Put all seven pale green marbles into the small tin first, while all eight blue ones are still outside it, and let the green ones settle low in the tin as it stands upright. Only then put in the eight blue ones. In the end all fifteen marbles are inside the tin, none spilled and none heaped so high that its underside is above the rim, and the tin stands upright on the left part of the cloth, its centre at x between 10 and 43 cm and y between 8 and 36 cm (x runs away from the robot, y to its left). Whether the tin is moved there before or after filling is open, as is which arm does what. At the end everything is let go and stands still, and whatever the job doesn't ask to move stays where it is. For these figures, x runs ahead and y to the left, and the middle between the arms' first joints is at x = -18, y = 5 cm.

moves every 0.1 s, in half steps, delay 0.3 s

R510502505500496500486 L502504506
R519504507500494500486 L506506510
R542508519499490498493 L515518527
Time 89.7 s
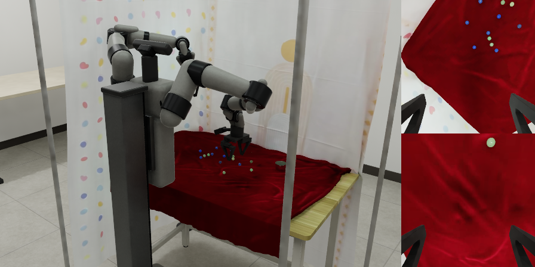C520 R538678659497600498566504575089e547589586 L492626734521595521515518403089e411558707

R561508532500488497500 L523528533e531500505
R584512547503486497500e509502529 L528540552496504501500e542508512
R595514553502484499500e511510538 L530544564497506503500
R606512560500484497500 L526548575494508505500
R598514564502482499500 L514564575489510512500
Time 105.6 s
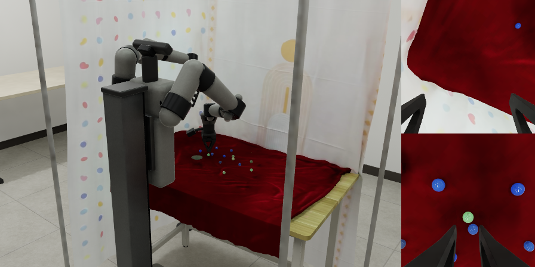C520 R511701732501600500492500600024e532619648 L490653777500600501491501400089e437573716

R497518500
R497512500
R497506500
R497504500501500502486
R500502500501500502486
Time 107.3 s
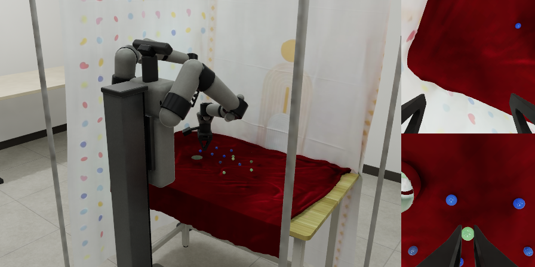C520 R505696727499600502491498600012e535618645 L490653777500600501491501400089e437573716

R481506450
R492508475
R501506492
R506502498
R504500499
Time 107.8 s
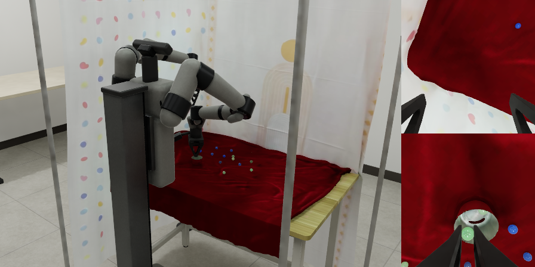C520 R495697706499600500491500600012e540615636 L490653777500600501491501400089e437573716

hold
R504500499
hold
hold
hold
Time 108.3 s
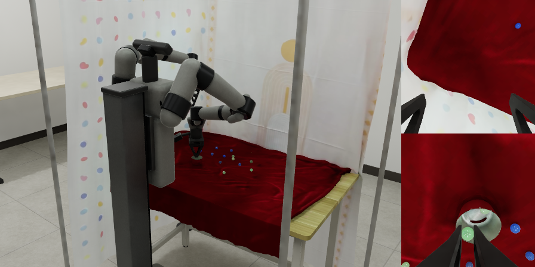C520 R495697705500600500492500600012e541615636 L490653777500600501491501400089e437573716

hold
R500504500
R500512500
R500512500500500500508
R496508498498500501508
R503494495498500501506
R509480492
R541480468
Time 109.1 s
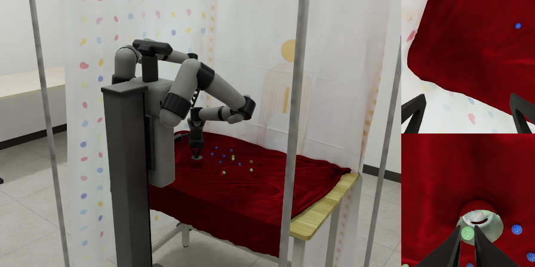C520 R495698705500600501492499600016e541615635 L490653777500600501491501400089e437573716

R568486447
R598494430499502498507
R606498424499502498507
R606498421
R604500422
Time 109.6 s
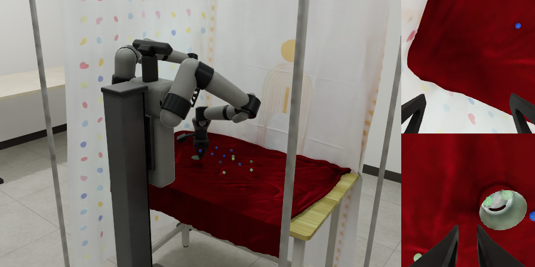C520 R506696696500600500491500600022e545610624 L490653777500600501491501400089e437573716

R580510440
R560520457
R524522482
R508522494
R500518497
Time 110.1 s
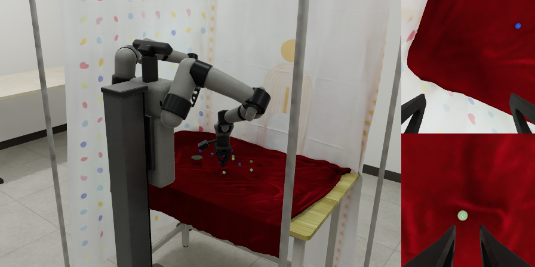C520 R526697681501600500492500600025e549601607 L490653777500600501491501400089e437573716

R497510497
R494502502
R494502502
R496502501
R496502501
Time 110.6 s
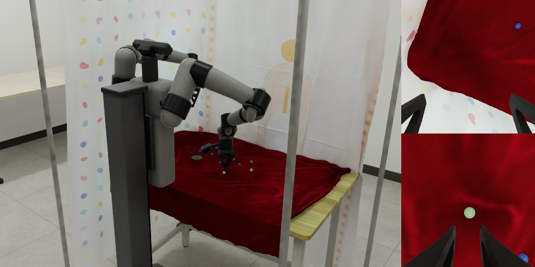C520 R529700679500600500492500600025e549601605 L490653777500600501491501400089e437573716

R496502501
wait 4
R497510500
R496518501
R493524501
R494524500
R497520500
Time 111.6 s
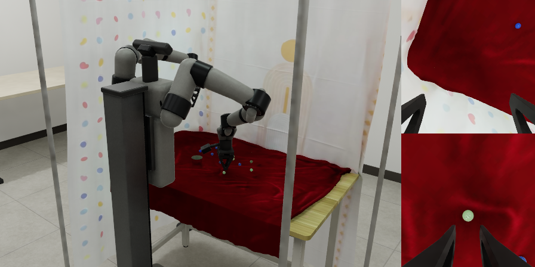C520 R528702679500600500492500600025e549602606 L490653777500600501491501400089e437573716

R500516500
R500510500
R501506502
R501502502500500500484
R501502502500502500484
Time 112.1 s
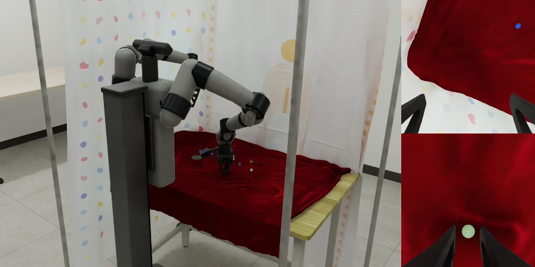C520 R527706679500600500492500600025e549605607 L490653777500600501491501400089e437573716

R501500502502502499492
hold
hold
hold
R500486500
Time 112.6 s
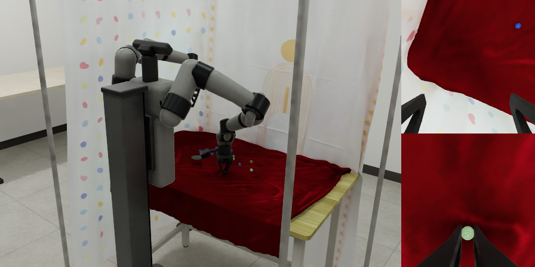C520 R527707679500600500492500600012e549606607 L490653777500600501491501400089e437573716

R499470498
R486444514
R480424532
R452444564
R429470592
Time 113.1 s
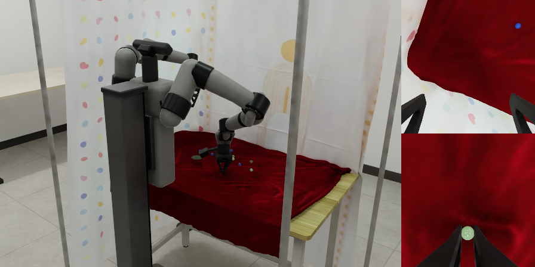C520 R525704680499600501492499600012e549605608 L490653777500600501491501400089e437573716

R405488601
R407496594
R423502579
R433502570
R457508542
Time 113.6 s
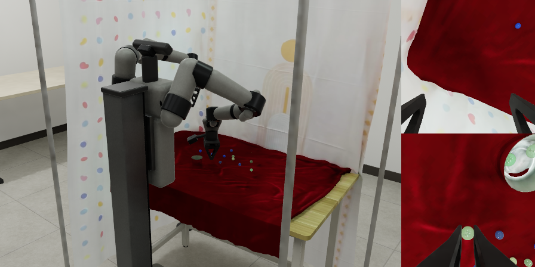C520 R511695697500600501492499600012e547608622 L490653777500600501491501400089e437573716

R475510523
R492506506
R503504500
R506500498
R506500498
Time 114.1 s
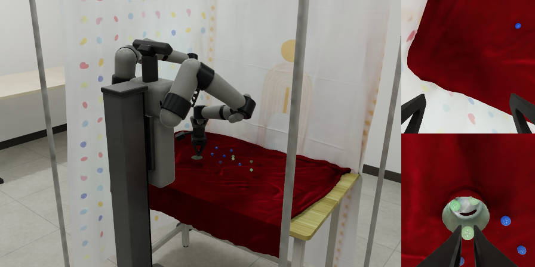C520 R498697709499600502491498600012e541615636 L490653777500600501491501400089e437573716

R506500498
R506500498
R504500499
hold
hold
hold
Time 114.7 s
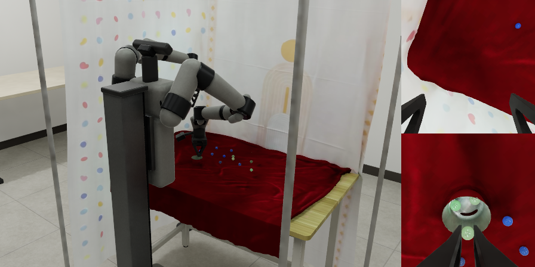C520 R499697709500600501491499600012e541615636 L490653777500600501491501400089e437573716

R503504503
R504508505
R503508503500500500508
R494504502501498502508
R498488504501498502506
R507478505
R547478512
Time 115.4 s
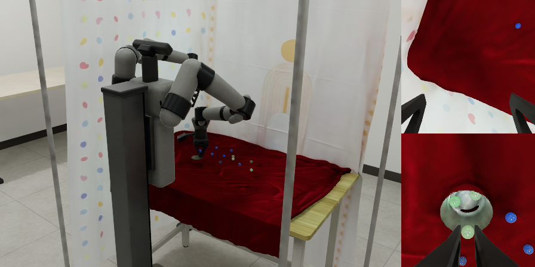C520 R501699709501600500493500600016e541616636 L490653777500600501491501400089e437573716

R582484517
R617490521499500498507
R629498519499502498507
R625500520
R620500521
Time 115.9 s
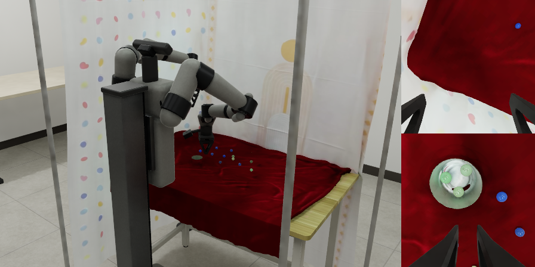C520 R510695713499600501491499600021e542614634 L490653777500600501491501400089e437573716

R588510517
R561522514
R522524508
R491528508
R487516506
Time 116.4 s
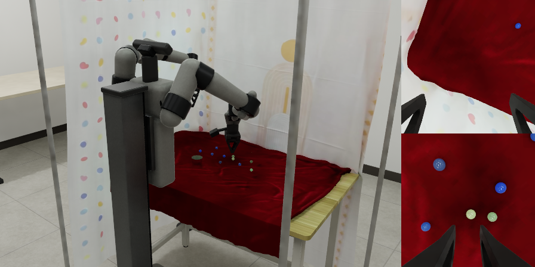C520 R540696718501600500494500600026e544612632 L490653777500600501491501400089e437573716

R486504509
R494500505
R495500504
R495500504
R497500503
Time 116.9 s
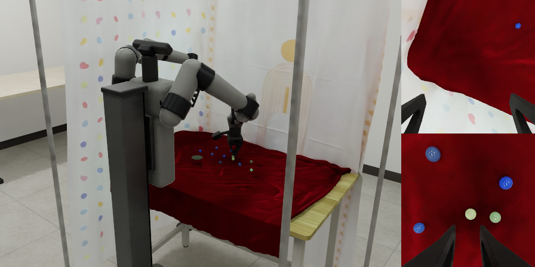C520 R542700718500600499494501600026e543614634 L490653777500600501491501400089e437573716

hold
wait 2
R496508501
R496518501
R496528501
R496530498
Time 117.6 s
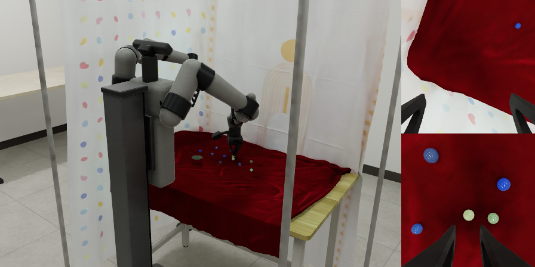C520 R541700719500600501493499600026e543614634 L490653777500600501491501400089e437573716

R496524498
R497518500
R497514500
R497510500
R500506500500500500484
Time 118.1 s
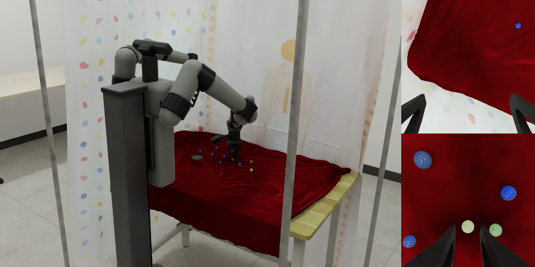C520 R541705719500600501493499600026e542616635 L490653777500600501491501400089e437573716

R500502500500500500484
R500502500500500500491
hold
hold
hold
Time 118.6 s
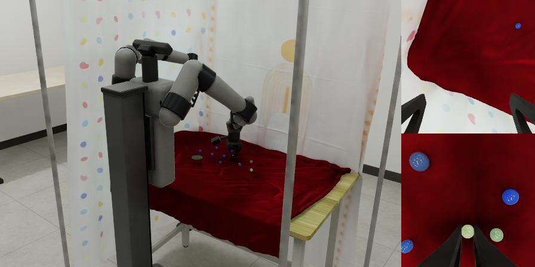C520 R541706719500600501492499600012e542617635 L490653777500600501491501400089e437573716

R500490500
R500476500
R489446496
R477424491
R445436484
R417464476
R389490465
R385498464
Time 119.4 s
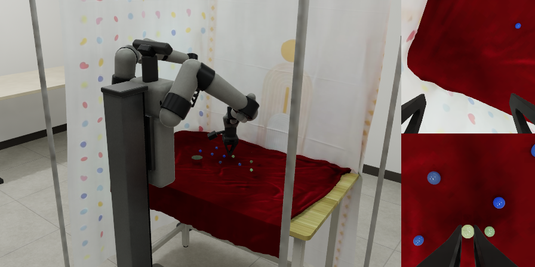C520 R535697719499600502491498600012e543614633 L490653777500600501491501400089e437573716

R390494472
R387494475
R404496479
R421502481
R451508486
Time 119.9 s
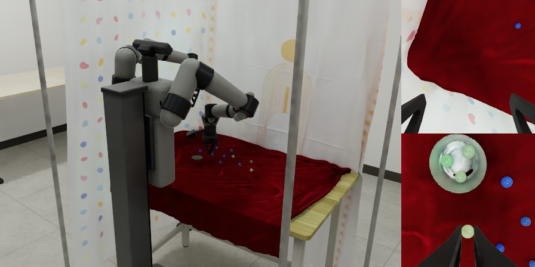C520 R509695711500600502493498600012e543613633 L490653777500600501491501400089e437573716

R470512489
R490506495
R497502497
hold
hold
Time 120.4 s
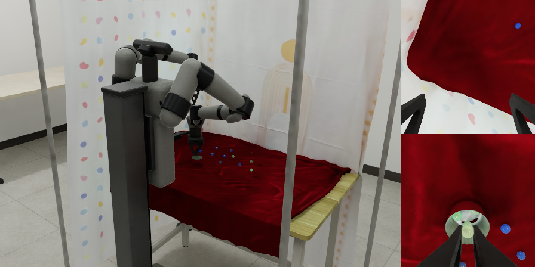C520 R494697708500600502492498600012e540616637 L490653777500600501491501400089e437573716

hold
hold
hold
hold
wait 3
R497506497
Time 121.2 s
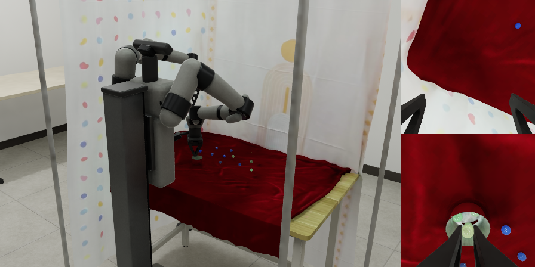C520 R494697708500600501492499600012e539616638 L490653777500600501491501400089e437573716

R495512494
R493510495498500501508
R497506500500500500508
R505492506500500500506
R511480507
R545480517
R580482532
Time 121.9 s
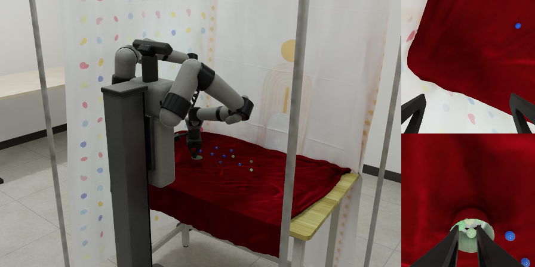C520 R493698707500600500492500600019e539617638 L490653777500600501491501400089e437573716

R610490540502502499507
R623500537500504497507
R623500540500502497505
R619498541
R614496542
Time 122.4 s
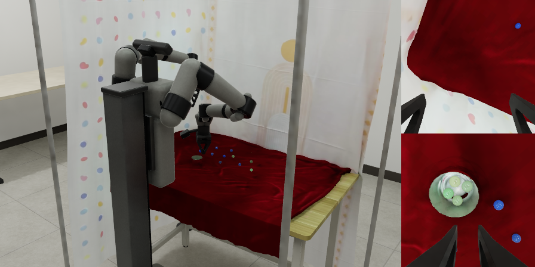C520 R510696715499600501491499600025e541614636 L490653777500600501491501400089e437573716

R610496540
R579508535
R552520527
R519524516
R497528505
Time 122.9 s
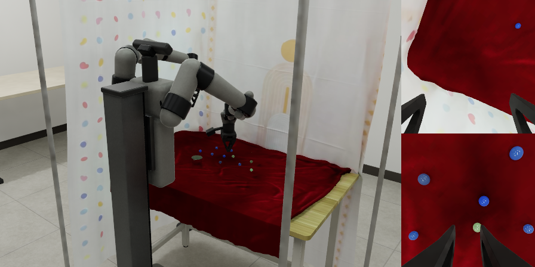C520 R537696723500600500493500600026e542613637 L490653777500600501491501400089e437573716

R493516504
R495504507
R501498504
R501498504
R501498504
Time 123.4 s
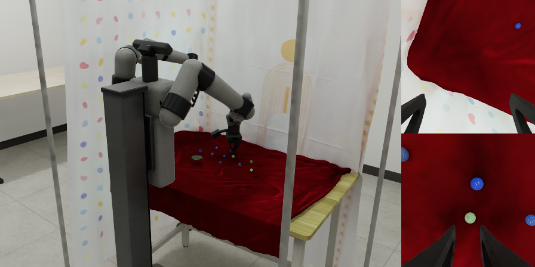C520 R541700726500600499492501600026e539615641 L490653777500600501491501400089e437573716

R501498504
hold
hold
hold
R501510502
R503518500
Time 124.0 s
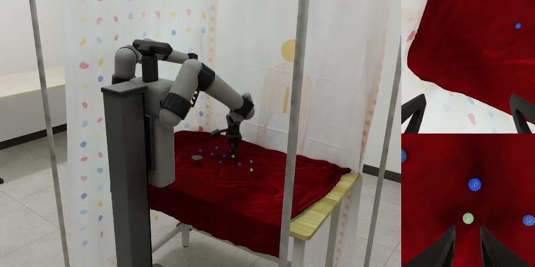C520 R541700726500600501492499600026e539616641 L490653777500600501491501400089e437573716

R503528497
R497530500
R496524501
R496518501
R496512501
R498508501
